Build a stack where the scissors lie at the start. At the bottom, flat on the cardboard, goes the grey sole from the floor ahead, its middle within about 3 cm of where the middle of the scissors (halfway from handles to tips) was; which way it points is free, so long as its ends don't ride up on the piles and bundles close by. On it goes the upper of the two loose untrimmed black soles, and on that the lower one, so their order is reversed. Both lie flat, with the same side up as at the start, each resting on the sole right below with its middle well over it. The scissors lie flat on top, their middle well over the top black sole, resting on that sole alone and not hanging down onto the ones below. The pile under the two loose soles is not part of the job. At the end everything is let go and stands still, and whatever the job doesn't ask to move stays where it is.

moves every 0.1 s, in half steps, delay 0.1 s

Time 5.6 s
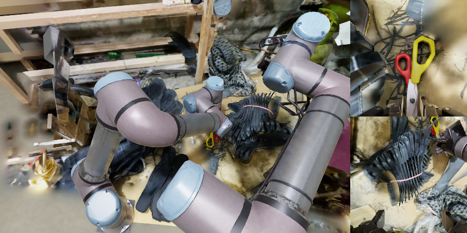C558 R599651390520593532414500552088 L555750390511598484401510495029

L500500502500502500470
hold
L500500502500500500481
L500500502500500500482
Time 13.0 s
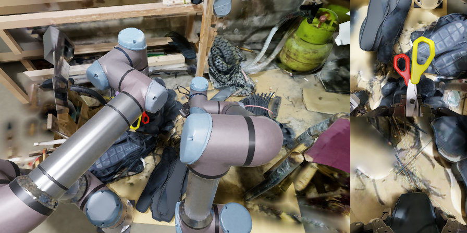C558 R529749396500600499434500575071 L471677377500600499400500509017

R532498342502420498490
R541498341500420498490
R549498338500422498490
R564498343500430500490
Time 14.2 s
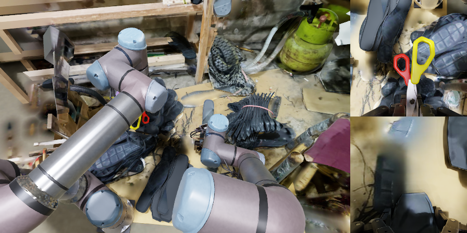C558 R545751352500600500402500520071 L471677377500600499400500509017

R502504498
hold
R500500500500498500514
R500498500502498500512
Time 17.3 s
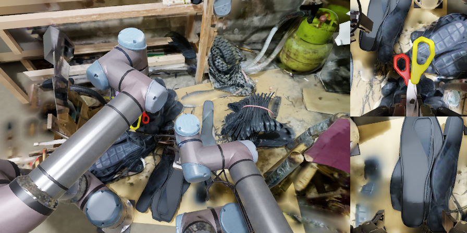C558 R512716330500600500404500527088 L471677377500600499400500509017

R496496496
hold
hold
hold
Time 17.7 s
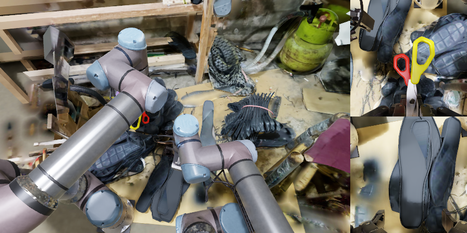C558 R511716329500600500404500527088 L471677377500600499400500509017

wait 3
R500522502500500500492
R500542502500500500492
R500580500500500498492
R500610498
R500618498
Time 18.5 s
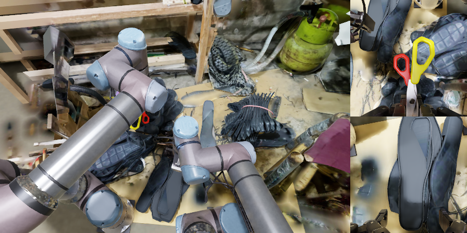C558 R511720330500600500404500527080 L471677377500600499400500509017

R500618498
R500600496
R500582496
R500564496
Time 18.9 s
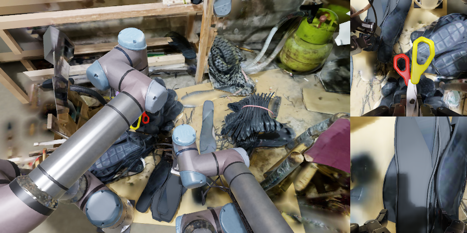C558 R511733330500600500404500527080 L471677377500600499400500509017

R500550496
R500534498
R500522498
R500514498
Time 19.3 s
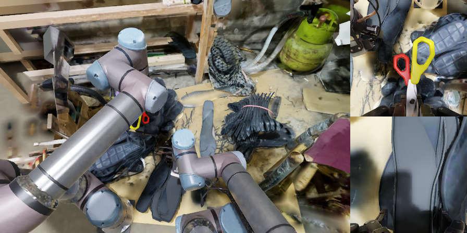C558 R510739330500600500404500527080 L471677377500600499400500509017

R502508498
R502506498
R502504498
hold
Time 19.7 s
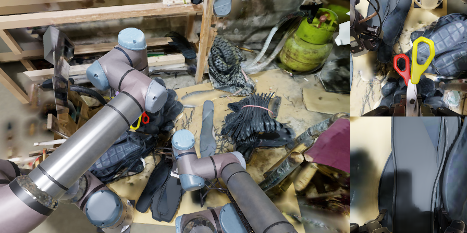C558 R511740329500600500404500527080 L471677377500600499400500509017

hold
hold
hold
R500498500500500502460
R500500500500500502460
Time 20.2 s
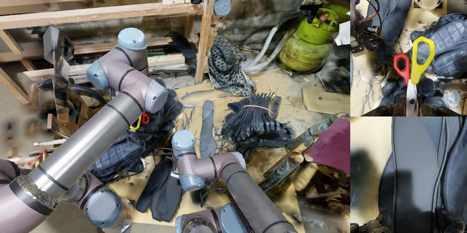C558 R511741329500600500404501527080 L471677377500600499400500509017

R500500500500500502460
hold
R498500500500500500460
R498500500500500500460
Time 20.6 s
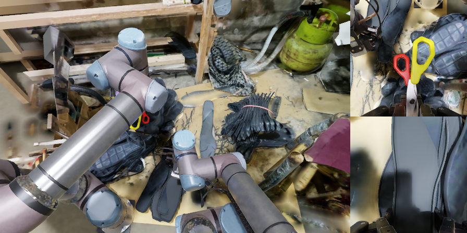C558 R511741329500600500404500527063 L471677377500600499400500509017

R498500500500500500460
R502480504500500500460
R505460510
R521436541
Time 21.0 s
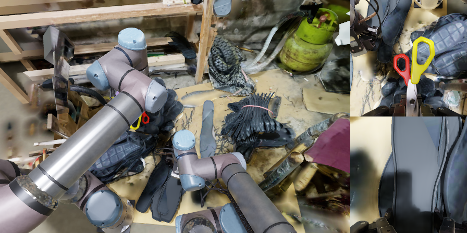C558 R511740329500600500404500527063 L471677377500600499400500509017

R539420574
R562436616500496498490
R580456647500492498490
R596480670498490498490
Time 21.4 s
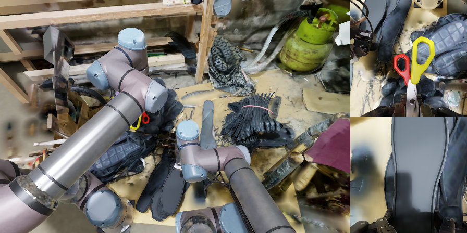C558 R514732337500600500404500527063 L471677377500600499400500509017

R604496683498488498490
R609506691498488498490
R611510695498488498490
R611514697498488498490
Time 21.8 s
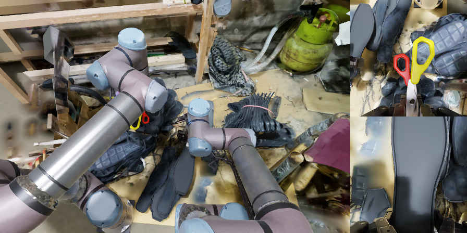C558 R526731358500600499402501522063 L471677377500600499400500509017

R611514697498488498490
R611516697498488498490
R611520697498488498490
R605536685498488498490
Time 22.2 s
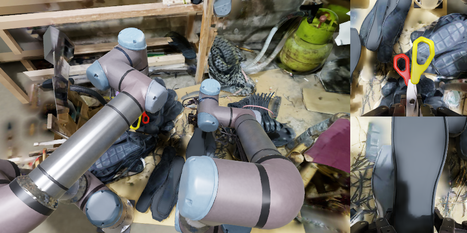C558 R539732382501600498401501517063 L471677377500600499400500509017

R598552674500490500490
R577560637500492500490
R559564604
R538550566
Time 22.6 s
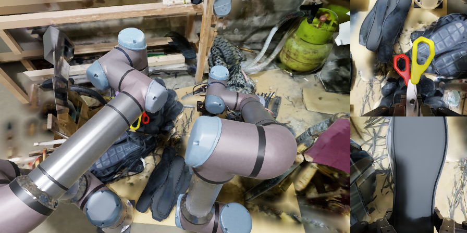C558 R550737402502600498401502513063 L471677377500600499400500509017

R525534538
R513520521
R509510511
R504506506
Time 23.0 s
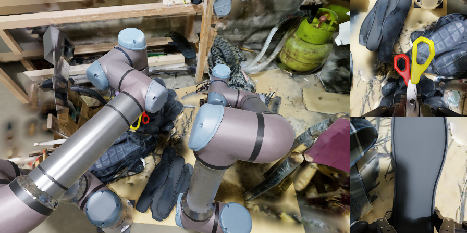C558 R553742408501600498401502512063 L471677377500600499400500509017

R502504504
hold
hold
hold
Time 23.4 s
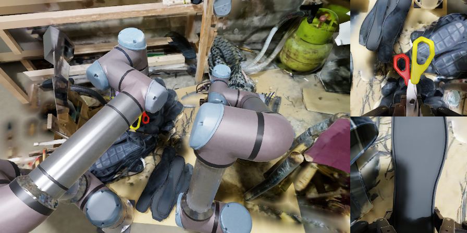C558 R554742409501600498401502512063 L471677377500600499400500509017

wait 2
R500512498
R500524498
R500532498
R500536496
R500528498
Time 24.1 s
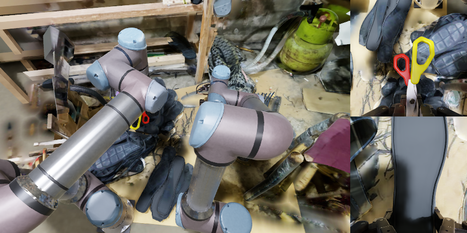C558 R554744409502600498401502512063 L471677377500600499400500509017

R500518498
R500512498
R500506498
R500504496
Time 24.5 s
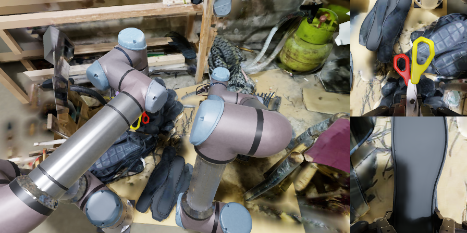C558 R554747409502600498401502512063 L471677377500600499400500509017

R500502496
R500502496
hold
hold
hold
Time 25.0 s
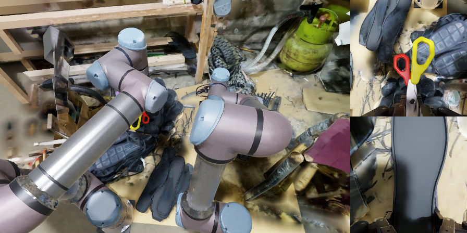C558 R554747409501600498401502512063 L471677377500600499400500509017

R500498502500502500515
R500498502500502500515
R500498502500502500515
R500498502500502500515
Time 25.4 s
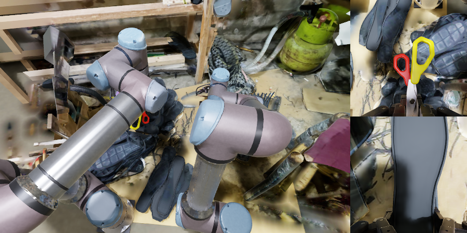C558 R554747408501600497401502512064 L471677377500600499400500509017

R500498502500500500512
hold
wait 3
R498476498500500500510
R498452496500500500510
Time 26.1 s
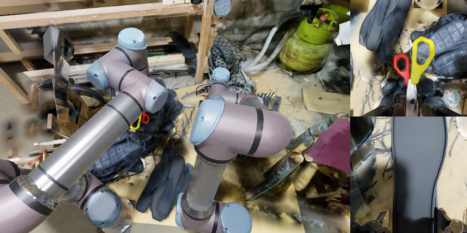C558 R554747409501600497401502512078 L471677377500600499400500509017

R479410479500500500510
R460374465500500500510
R433370426502504500500
R415376391502506500500
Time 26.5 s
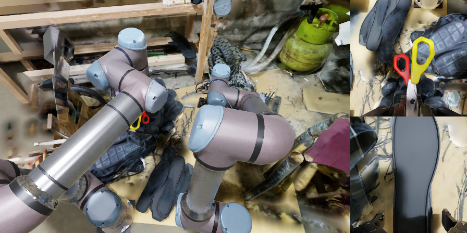C558 R552738407501600497401502512087 L471677377500600499400500509017

R400404358502510500500
R392432331502514500500
R390454317502516500500
R389468309502516502500
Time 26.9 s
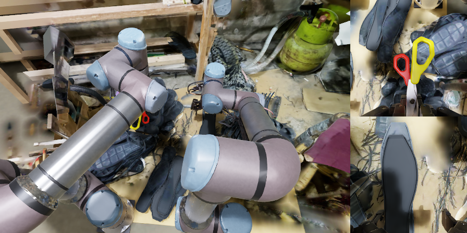C558 R541726392501600498401502516087 L471677377500600499400500509017

R389476305502518502500
R389480303502518502500
R389480303502518502500
R388482301502518502500
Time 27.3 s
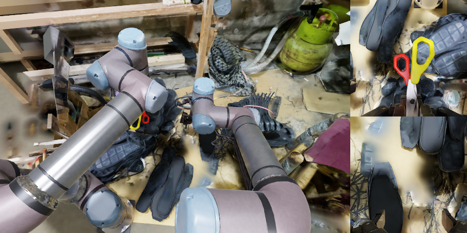C558 R527722369501600499403501523087 L471677377500600499400500509017

R393482309502516502500
R397482314502516502500
R415486345502514500500
R431490374500510500500
